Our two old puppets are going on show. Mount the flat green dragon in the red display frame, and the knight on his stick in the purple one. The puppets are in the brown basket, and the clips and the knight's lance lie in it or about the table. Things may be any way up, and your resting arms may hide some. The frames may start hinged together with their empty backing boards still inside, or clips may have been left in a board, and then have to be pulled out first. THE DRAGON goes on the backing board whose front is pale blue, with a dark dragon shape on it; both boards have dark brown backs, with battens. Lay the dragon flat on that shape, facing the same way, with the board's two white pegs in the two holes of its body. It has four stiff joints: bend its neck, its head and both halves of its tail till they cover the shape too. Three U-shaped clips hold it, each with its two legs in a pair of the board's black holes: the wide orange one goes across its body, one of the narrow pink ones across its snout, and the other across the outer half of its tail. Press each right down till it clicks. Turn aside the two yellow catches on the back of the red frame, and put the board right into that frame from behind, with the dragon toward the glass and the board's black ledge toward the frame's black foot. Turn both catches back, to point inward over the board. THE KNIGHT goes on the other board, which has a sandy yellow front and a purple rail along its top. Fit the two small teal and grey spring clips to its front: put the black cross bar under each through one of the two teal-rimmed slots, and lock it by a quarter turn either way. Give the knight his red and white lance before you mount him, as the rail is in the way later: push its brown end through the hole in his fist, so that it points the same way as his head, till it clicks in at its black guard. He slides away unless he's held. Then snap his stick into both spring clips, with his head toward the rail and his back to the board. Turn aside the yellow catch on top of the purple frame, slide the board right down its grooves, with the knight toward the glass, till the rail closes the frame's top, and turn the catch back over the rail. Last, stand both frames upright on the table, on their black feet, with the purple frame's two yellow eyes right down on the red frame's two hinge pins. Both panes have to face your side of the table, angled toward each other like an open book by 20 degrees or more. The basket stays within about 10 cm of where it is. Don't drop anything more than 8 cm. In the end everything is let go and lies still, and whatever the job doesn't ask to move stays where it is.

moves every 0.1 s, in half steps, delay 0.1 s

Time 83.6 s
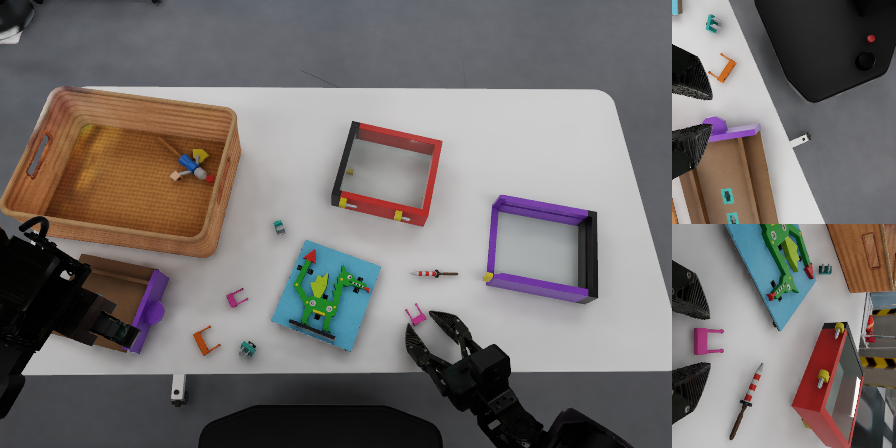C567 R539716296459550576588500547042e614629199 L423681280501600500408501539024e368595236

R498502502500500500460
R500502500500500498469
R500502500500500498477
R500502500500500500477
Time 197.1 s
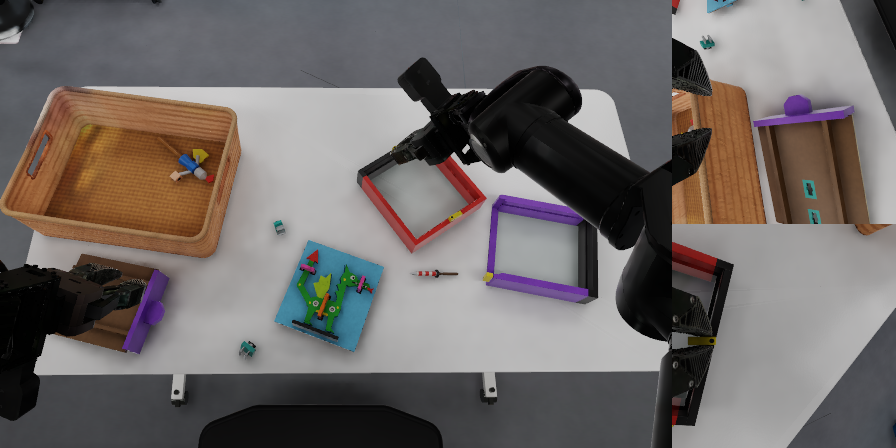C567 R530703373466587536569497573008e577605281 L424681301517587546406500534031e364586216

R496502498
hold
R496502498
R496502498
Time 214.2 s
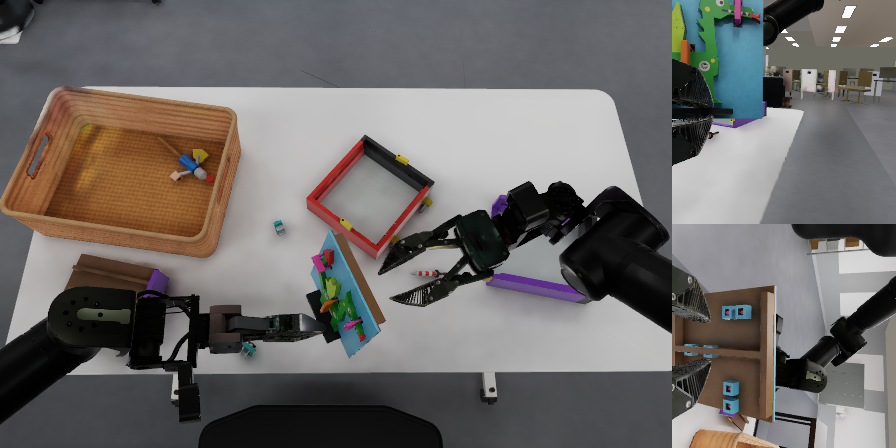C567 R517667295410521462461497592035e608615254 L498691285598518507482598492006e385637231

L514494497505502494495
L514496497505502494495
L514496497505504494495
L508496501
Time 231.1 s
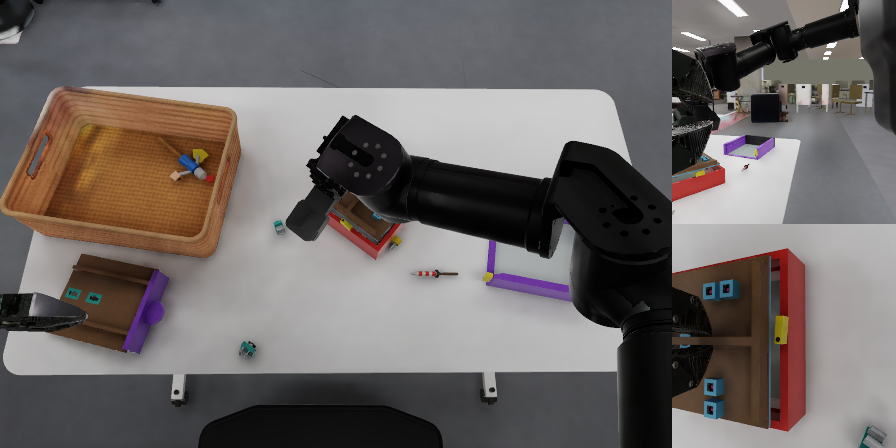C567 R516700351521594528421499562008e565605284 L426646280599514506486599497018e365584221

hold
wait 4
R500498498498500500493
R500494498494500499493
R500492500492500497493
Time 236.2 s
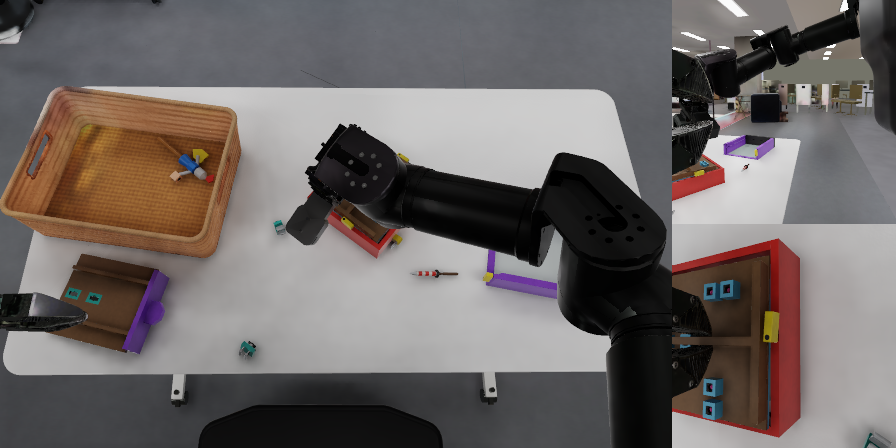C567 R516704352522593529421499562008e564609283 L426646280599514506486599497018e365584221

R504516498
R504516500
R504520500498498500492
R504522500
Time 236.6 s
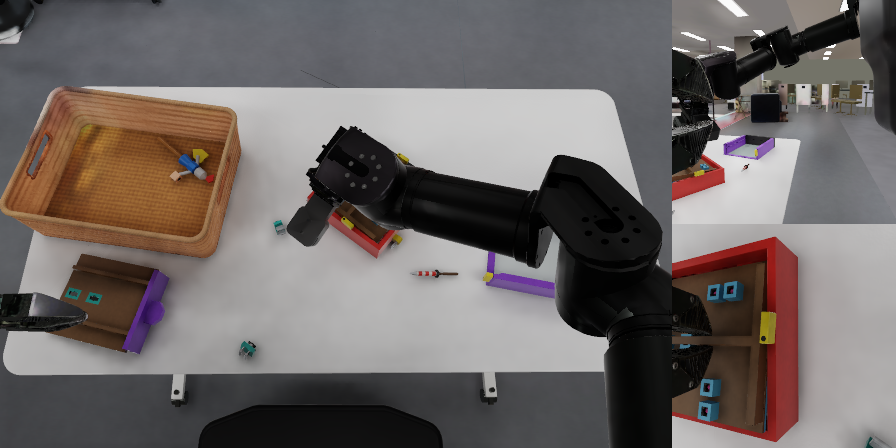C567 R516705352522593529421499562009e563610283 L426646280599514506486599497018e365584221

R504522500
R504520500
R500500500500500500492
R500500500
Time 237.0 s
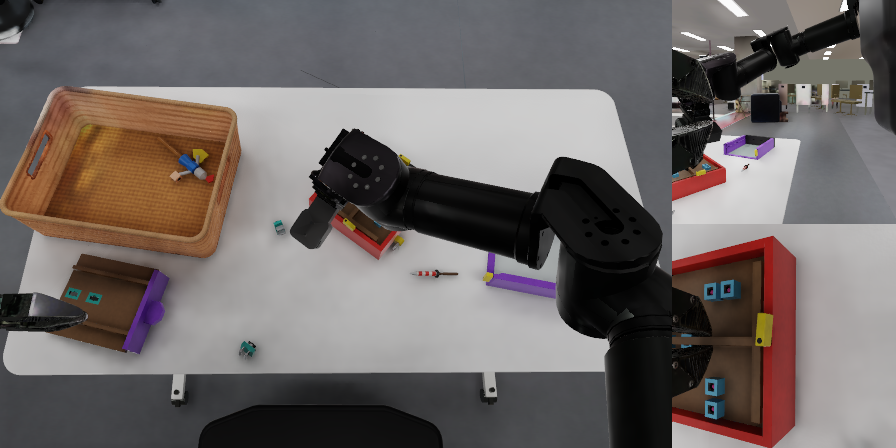C567 R517707350522594527421501561008e564611283 L426646280599514506486599497018e365584221

R495498506
R495496512
R493496507
R493496507
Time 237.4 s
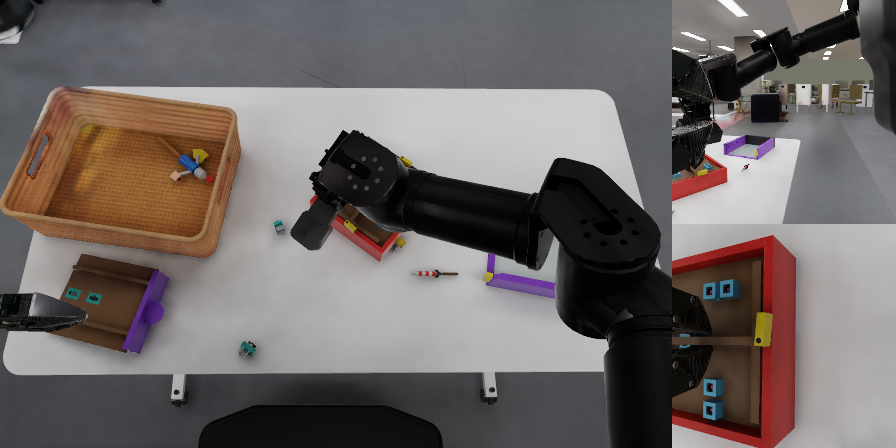C567 R518708350523594527421502561008e564611283 L426646280599514506486599497018e365584221

R493496505
R496496504
R496496504
R496496504502498502521
R496496502500498502521
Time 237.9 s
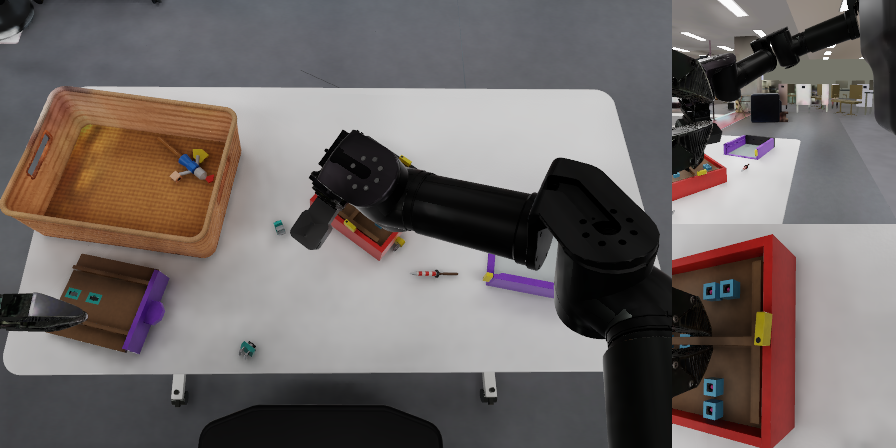C567 R517708350522594527421501561009e563611283 L426646280599514506486599497018e365584221

R500496500500500500518
R504498502500502500508
hold
hold
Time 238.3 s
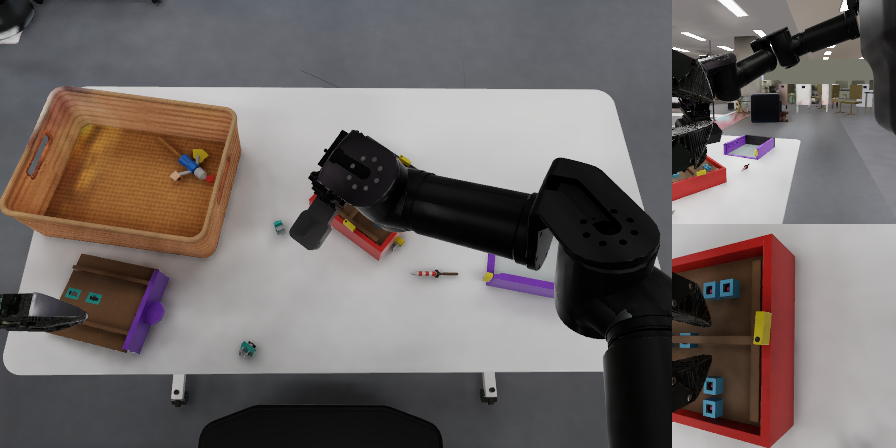C567 R517708351522594528421501561028e564611283 L426646280599514506486599497018e365584221

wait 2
R495472493
R487444485
R490446495501512510500
R500464502498524518500
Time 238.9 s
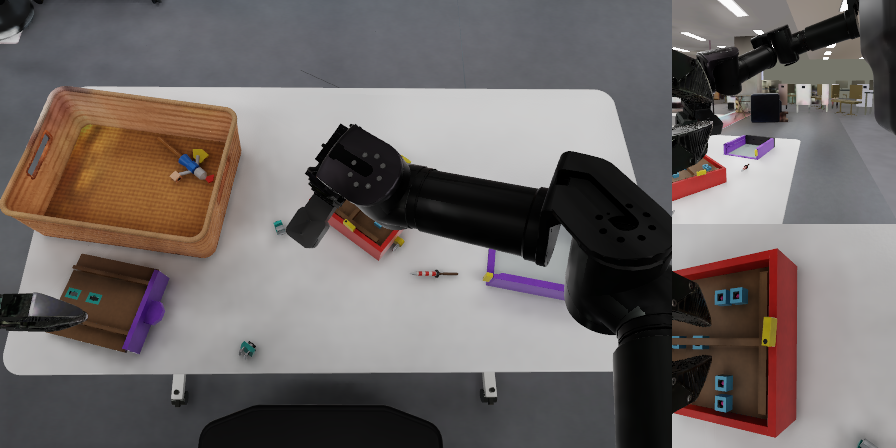C567 R516701349521594527422500563028e566608283 L426646280599514506486599497018e365584221

R515484510498530520500
R515496512498530522500
R517506512496532522500
R519504514496534522500
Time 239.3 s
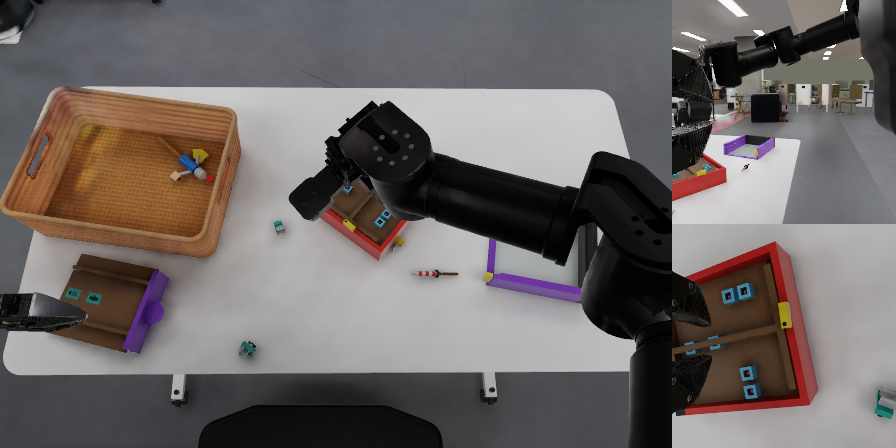C567 R518697351513597522437490577028e571609282 L426646280599514506486599497018e365584221

R519502514496532522500
R519502514498532522500
R519502514498534522500e520526484
R519504512496532524500e518526484
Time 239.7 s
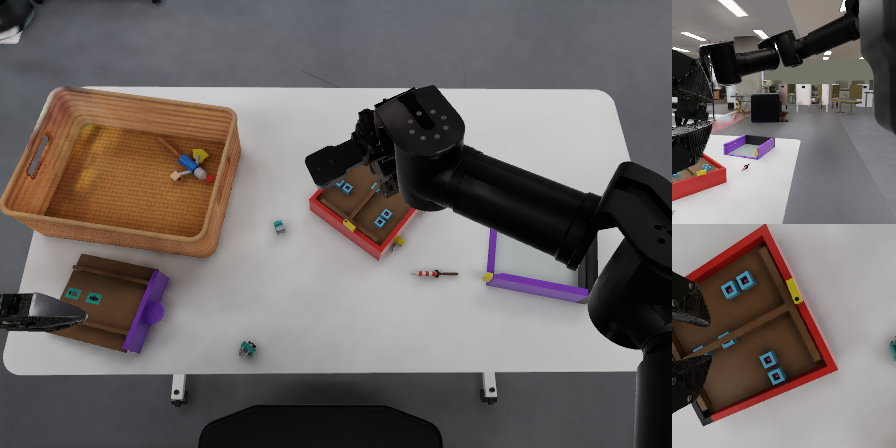C567 R522697355502598519459484590028e574611280 L426646280599514506486599497018e365584221

R519504512496532524500
R521502514496534522500
R517502514496534522500
R521502514498534522500
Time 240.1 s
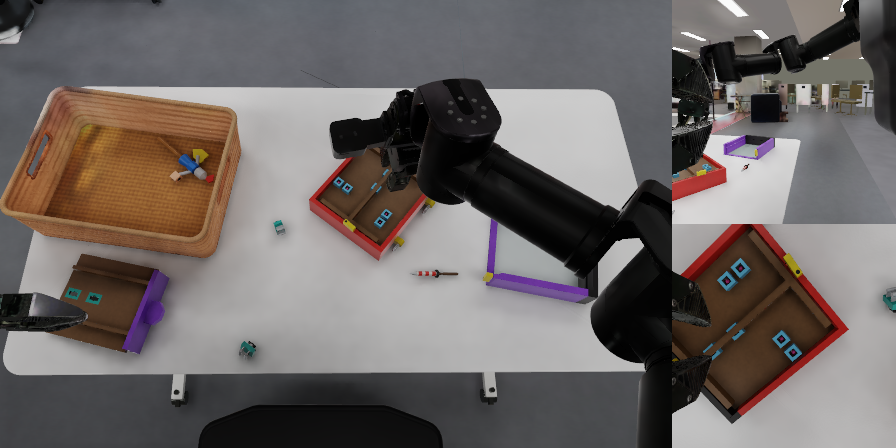C567 R525697358490598517484482597028e577615277 L426646280599514506486599497018e365584221

R521504514498534522500
R519504514496532522500
R519502514496532522500
R523502514496534522500
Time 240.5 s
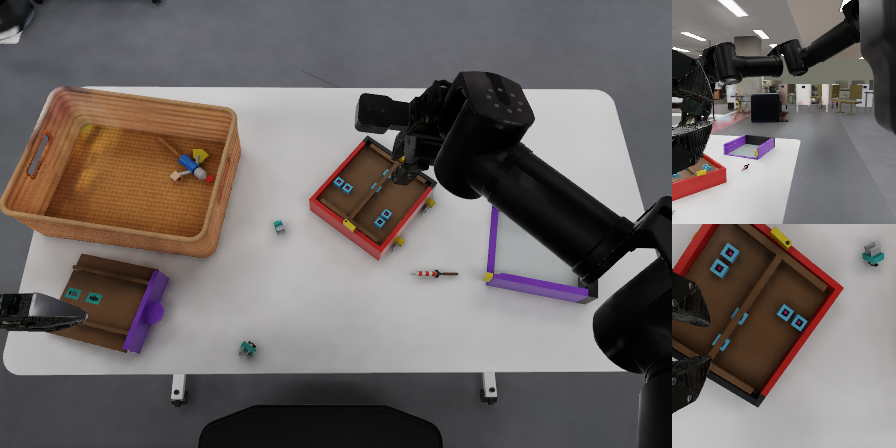C567 R529696361478596519510483598028e580618275 L426646280599514506486599497018e365584221

R521504514496532522500
R519504514496532522500
R521504512496532520500
R517504510498528518500
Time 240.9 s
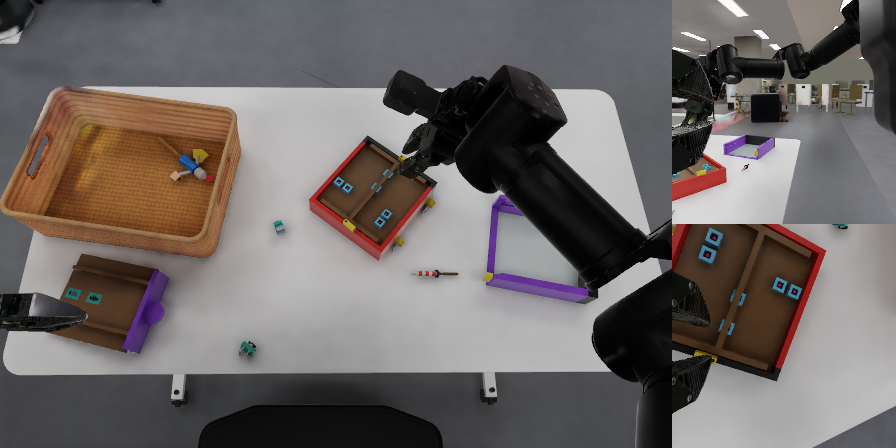C567 R532696364468592523534489593028e581621273 L426646280599514506486599497018e365584221

R513504507499520514500
R512504505497518514500
R511502507497520514500
R508504503497512508500
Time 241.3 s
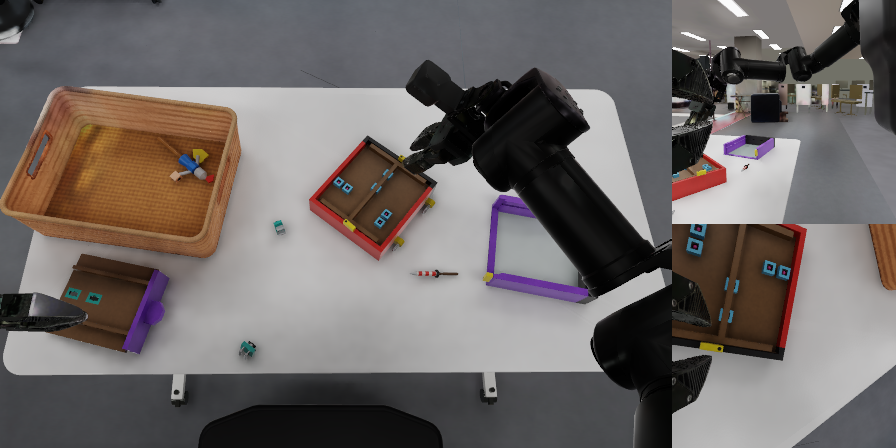C567 R535696367462589527549494587028e582623271 L426646280599514506486599497018e365584221

R504504500499510506500
R504504502499512508500
R502504500497508506500
R502506498
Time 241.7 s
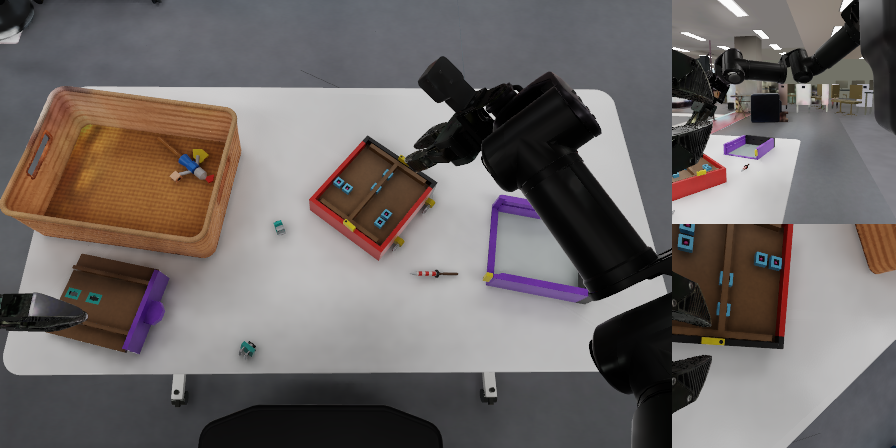C567 R537696368460587530556497583028e583625270 L426646280599514506486599497018e365584221

R498504498
R496502498
R494502497
R494502497
R496502498
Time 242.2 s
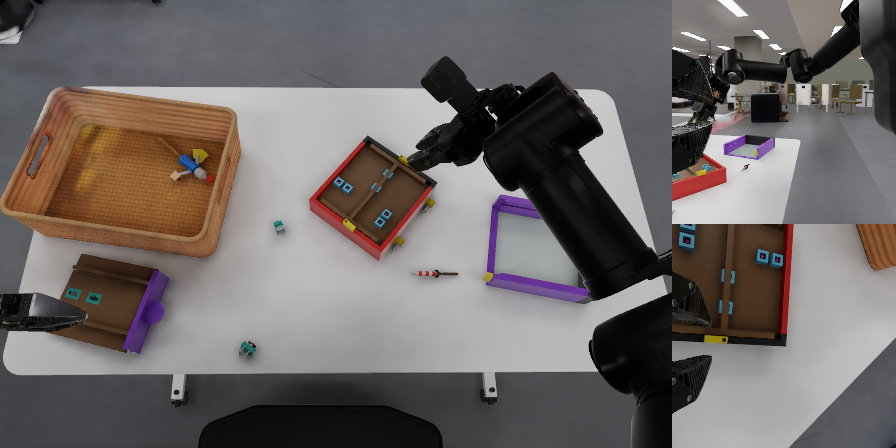C567 R537696368460587530557498582028e582625270 L426646280599514506486599497018e365584221

hold
hold
R492514503500504502500
R487524507498508502500
R487526505498508502500
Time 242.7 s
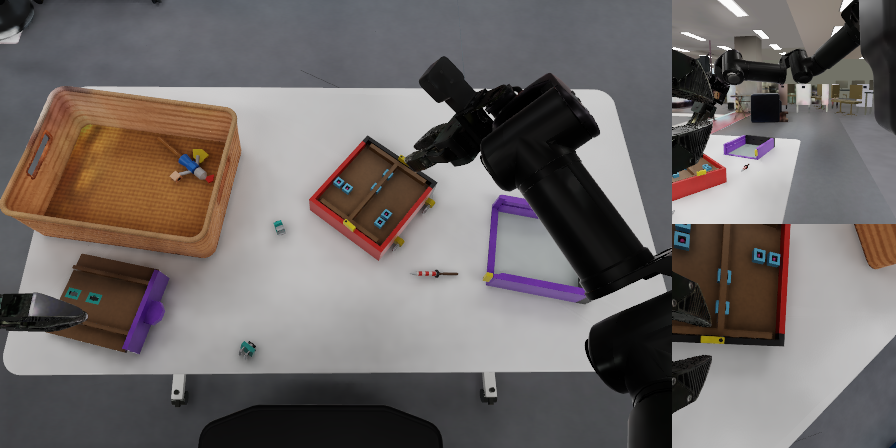C567 R536697368460587530558499581028e581625270 L426646280599514506486599497018e365584221

R493514505
R498512504500504502500
R495512506
R494516503500504500500
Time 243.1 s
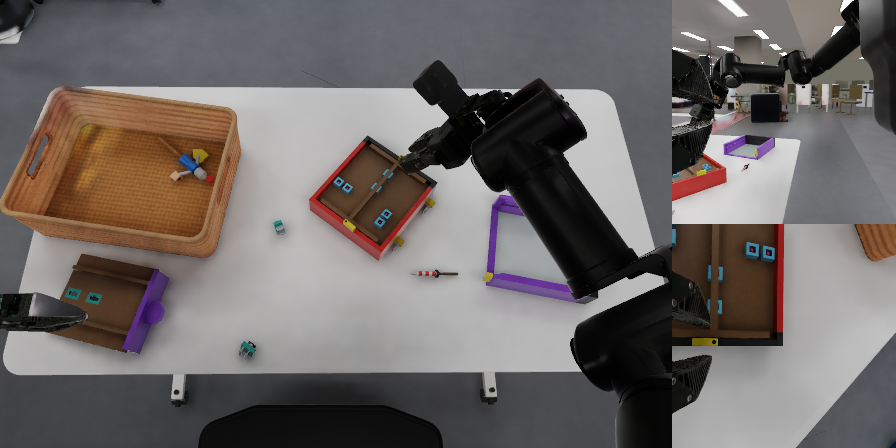C567 R534701369460586531561500579028e578627271 L426646280599514506486599497018e365584221

R496510504
R498510504
R499512506
R497512506
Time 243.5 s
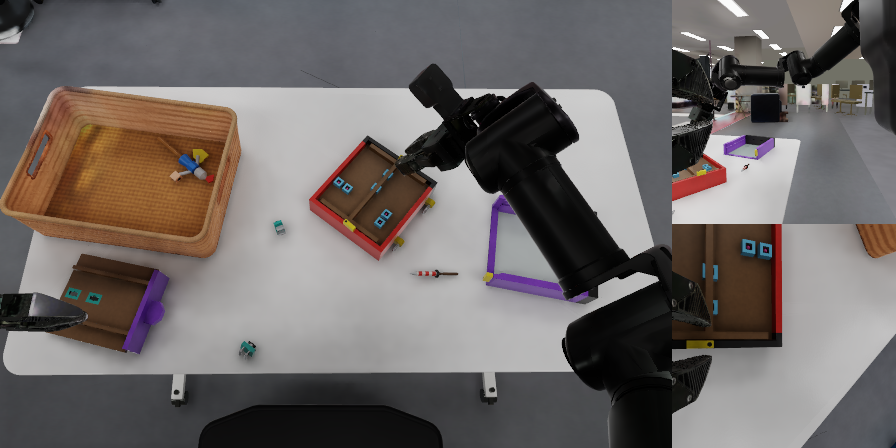C567 R533703369460586531562501578028e576627271 L426646280599514506486599497018e365584221

R500506504500500500472
R502502504500500500472
R502498504500500498481
R500498500500500498493
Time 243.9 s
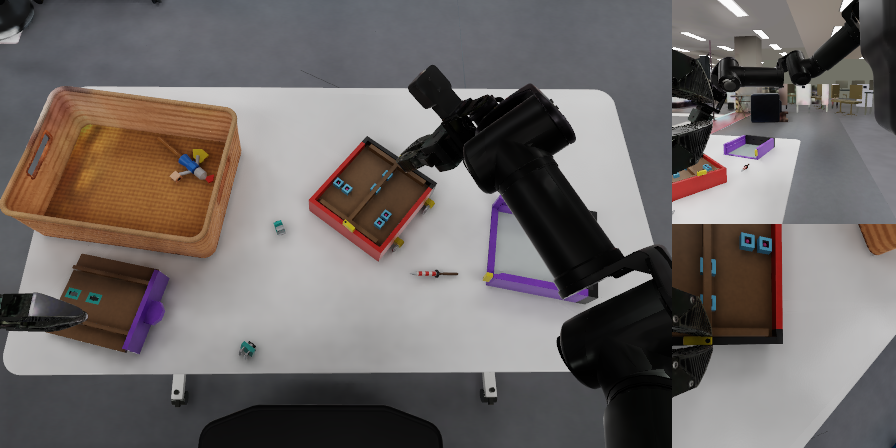C567 R533704370460587531563501578008e575627272 L426646280599514506486599497018e365584221

R498498500502500500493
R500500502502500500493
hold
hold
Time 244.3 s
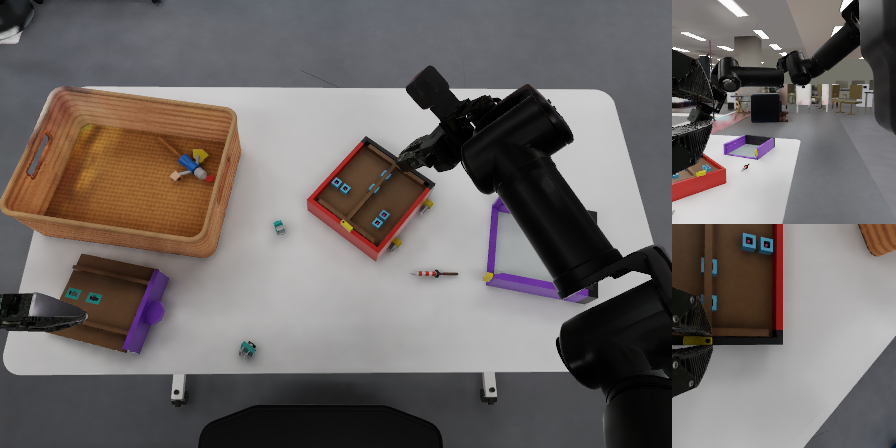C567 R532704370461587531562500578008e575627272 L426646280599514506486599497018e365584221

hold
hold
R502500500500512500493
R502502500500526500493
R494502497500532502493
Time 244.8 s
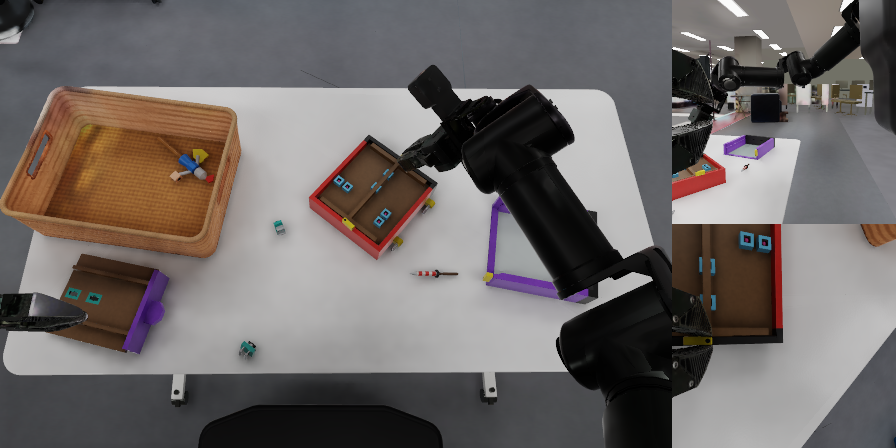C567 R534704370463587534568500574008e575628271 L426646280599514506486599497018e365584221

R488502497500534502493
R488502497500536502493
R488502495500536502493
R488502495500536502493
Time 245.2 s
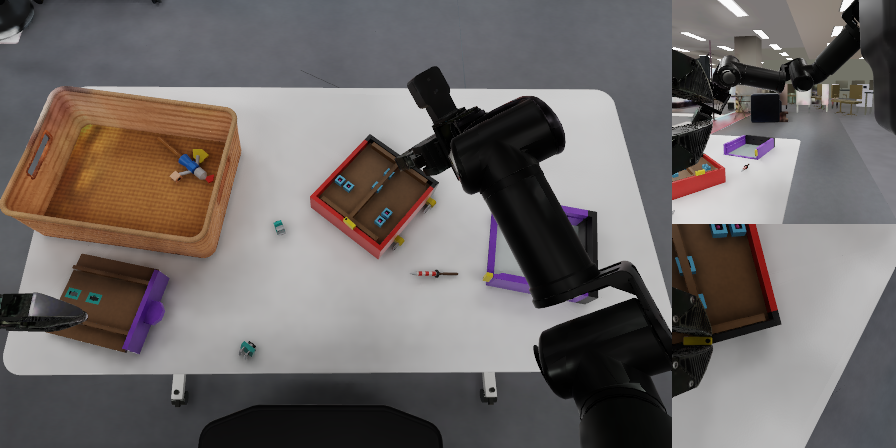C567 R534704371474587543584499554008e569634269 L426646280599514506486599497018e365584221

R488502495500538504493
R488502495500538504493
R488502495498536504493e451518489
R488502495498536504493e453512491
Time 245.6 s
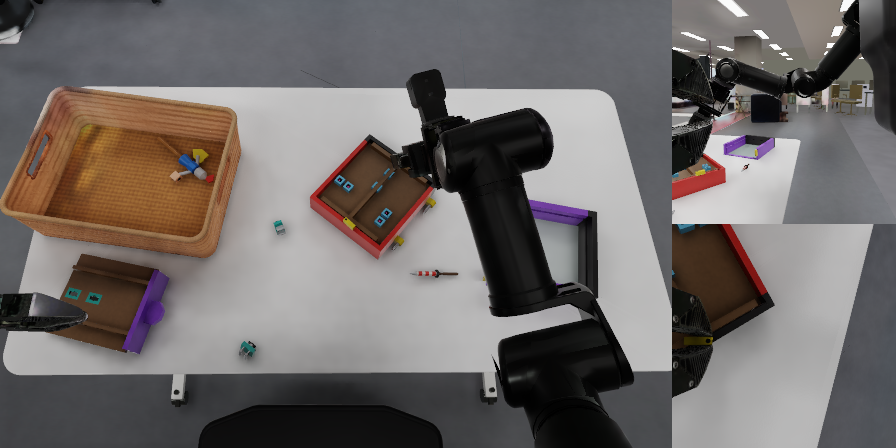C567 R534704370487587548596499528008e559639266 L426646280599514506486599497018e365584221

R492502497500538504493
R490502497500538502493
R492504497500538502493
R494504497500536502493
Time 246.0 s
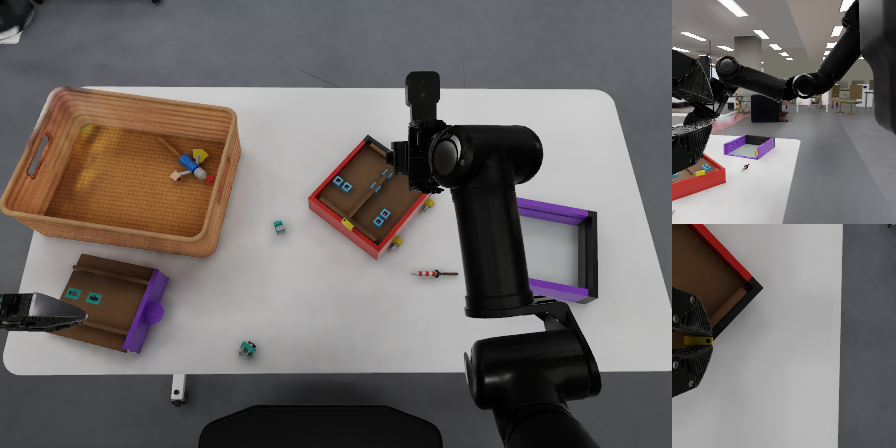C567 R533704370500587550600499501008e552641265 L426646280599514506486599497018e365584221

R494502497500536502493
R494504497500536502493
R494504497500536500493
R492504497498536500493
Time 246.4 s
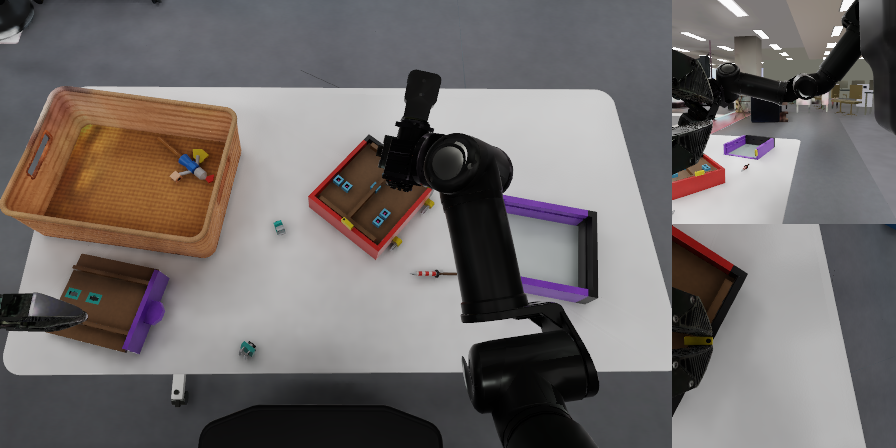C567 R533704370513586548596500473008e552641264 L426646280599514506486599497018e365584221

R492504497498534500493
R490502499500534500493
R490502499500536500493
R492502499500530498493
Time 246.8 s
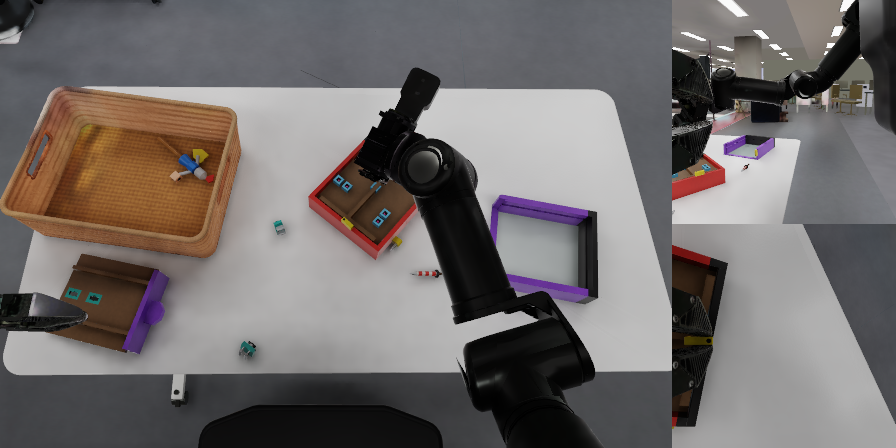C567 R533704370526587543585501447008e550640266 L426646280599514506486599497018e365584221

R492502499498524498493
R492502499498512500493
R492502499
R496502500
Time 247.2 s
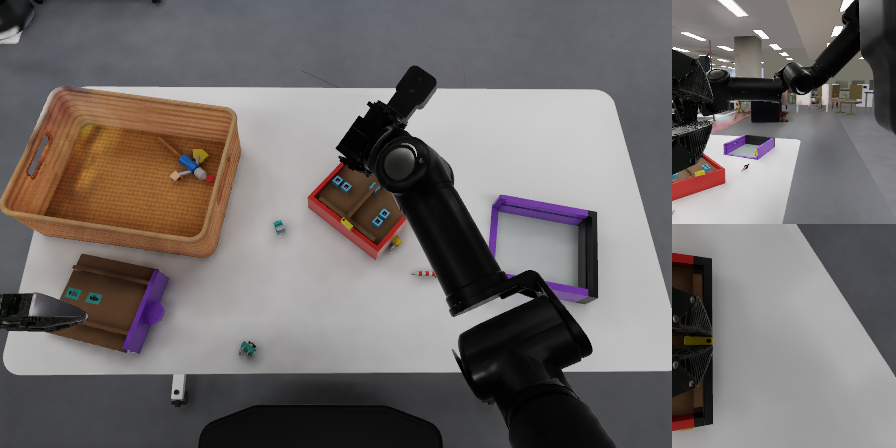C567 R533704370532587538576500435008e549636269 L426646280599514506486599497018e365584221

R496502500
R496502500
R496502498
R496502498
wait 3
R500500500500500500519
R500500500500500500519
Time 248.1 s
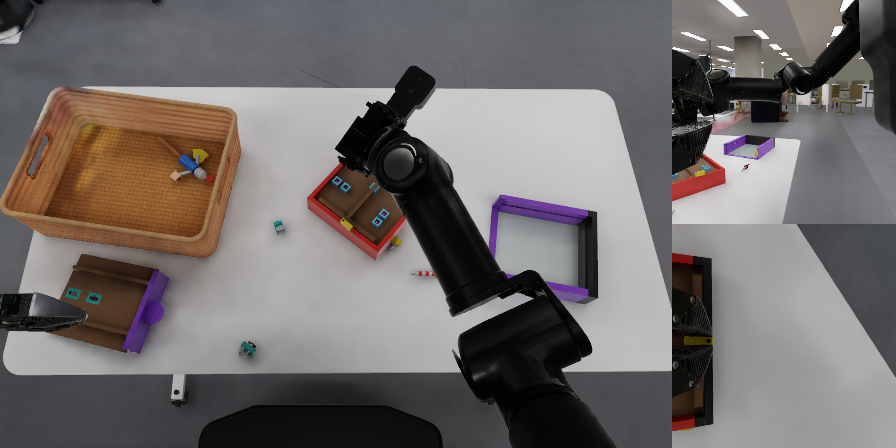C567 R532704370532587538576500435009e549636269 L426646280599514506486599497018e365584221

R500500500500500500516
R500500500500500500507
hold
hold
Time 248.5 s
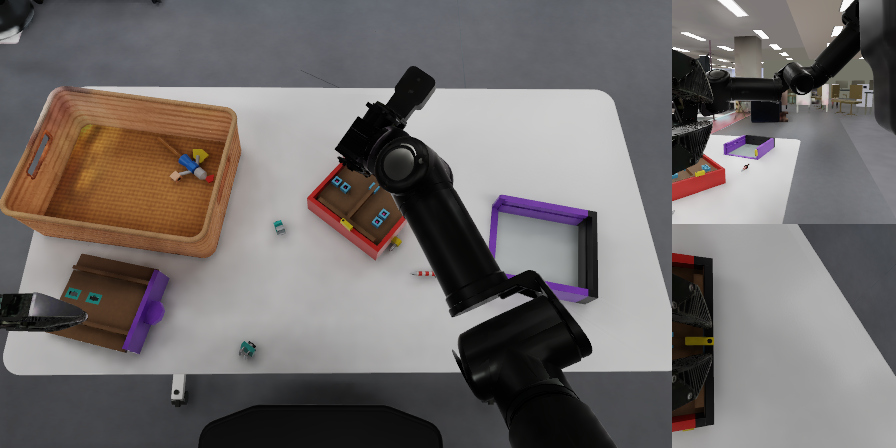C567 R532705370532587538576500436025e549636269 L426646280599514506486599497018e365584221

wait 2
R491476489
R482452478500498500500
R479458474498484500500
R483476472496472500500e551508493
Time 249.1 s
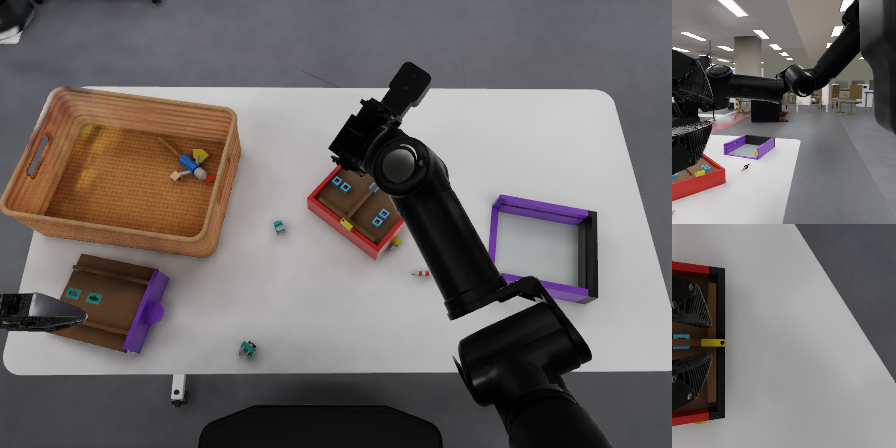C567 R529699367531587538579500438026e550638268 L426646280599514506486599497018e365584221

R487492471494468499500e561502496
R490494475494464495500
R484494476496462498500
R486494478496462500500
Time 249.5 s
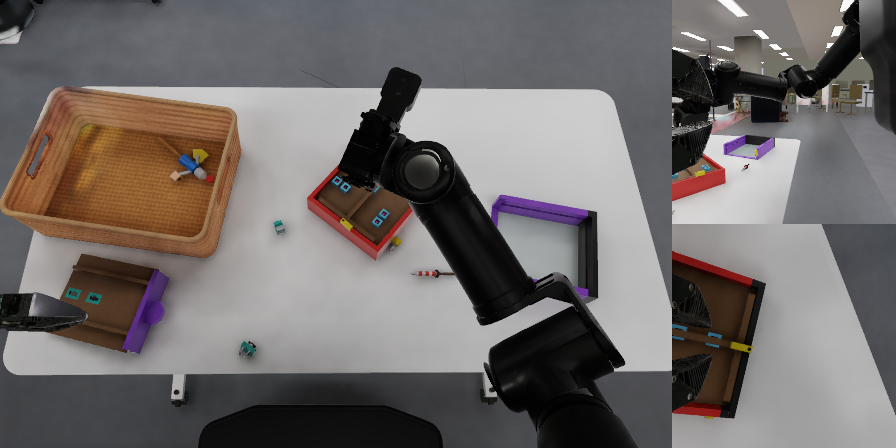C567 R525697360521589540591497459026e559639267 L426646280599514506486599497018e365584221

R486498475494464497500e543482508
R486498475494464497500e541476512
R488492479494462497500
R488494479494464497500
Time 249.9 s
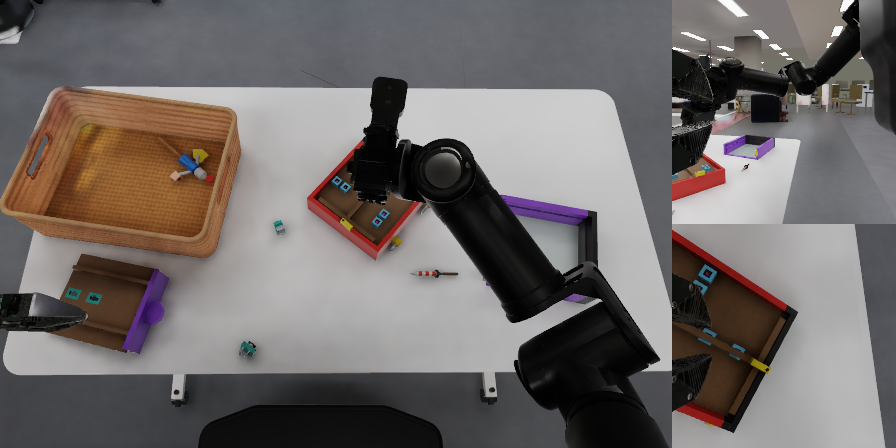C567 R520698354510591540599496486026e567636268 L426646280599514506486599497018e365584221

R486494478494464497500
R484496476494464499500
R488494479494464499500e522468516
R490494477494464497500e520466518
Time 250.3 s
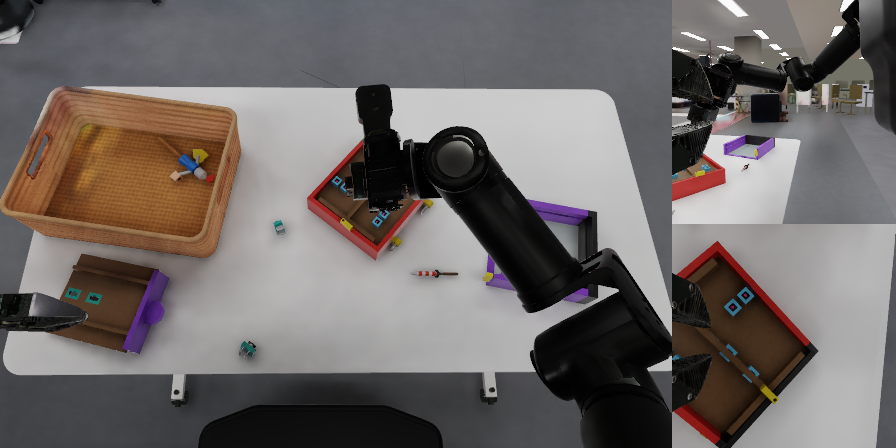C567 R516697349499593537599496513026e570632270 L426646280599514506486599497018e365584221

R490494479496464496500
R486496477494464497500
R488496479494464497500
R490494481494464497500
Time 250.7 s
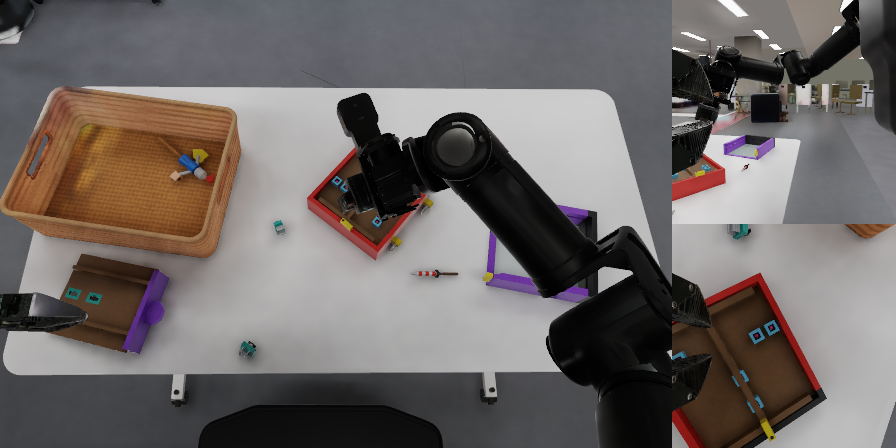C567 R512697343490595530592497540026e572626273 L426646280599514506486599497018e365584221

R492496481496466498500
R493496485496472498500e512456519
R495496489496478498500e514454520
R500494496500482496500
